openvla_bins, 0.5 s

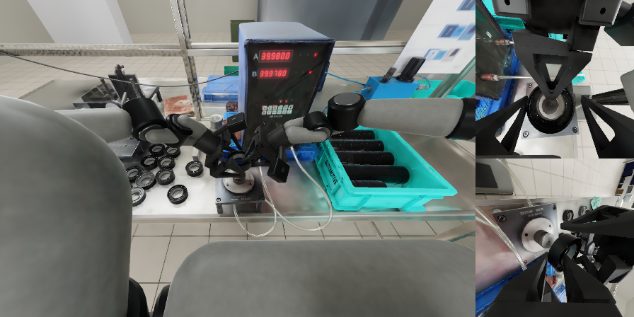R 31 7 471, -68 49 55, -74 -49 -47, 26. L 6 10 466, 74 47 47, 3 68 -73, 90. Base. Camera 519, 0 -69 -72

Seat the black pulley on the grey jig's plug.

128 128 128 128 128 128 0 127 125 129 130 127 128 255 128 128 128
